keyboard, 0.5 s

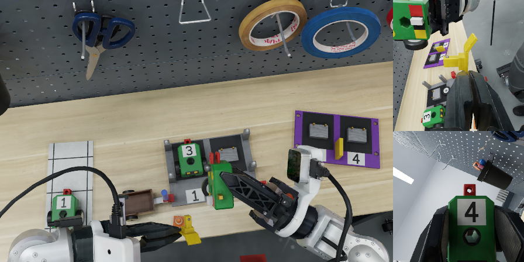R 35 537 139, -84 -36 41, -16 88 44, 40. L -31 593 75, 93 33 19, 5 39 -92, 2. Camera 787, 0 94 35, 100 0 0

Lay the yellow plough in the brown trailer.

R> x11 L> a25 f32 w17 k6 q8 j18 x2
